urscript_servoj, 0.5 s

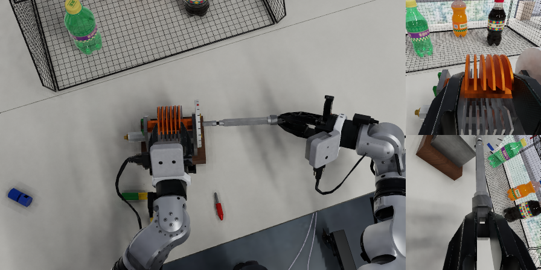R joints -46 -50 23 55 19 -62 62, 351 -172 113, 47 82 -31, 64 -8 77, 10. L joints -32 14 -25 -27 -35 45 47, 363 33 135, 98 -11 -17, -11 -99 0, 38. Camera 87 22 917, 31 -5 -95, -17 -99 0
servoj([-0.8083, -0.8781, 0.3946, 0.9514, 0.3399, -1.0772, 1.0810]) # right
rq_move(224) # right
servoj([-0.5498, 0.2380, -0.4422, -0.4783, -0.6118, 0.7855, 0.8288]) # left
rq_move(135) # left

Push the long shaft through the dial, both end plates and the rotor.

servoj([-0.7727, -0.8882, 0.4016, 0.8400, 0.2590, -1.0317, 0.9542]) # right
rq_move(255) # right
rq_move(255) # left
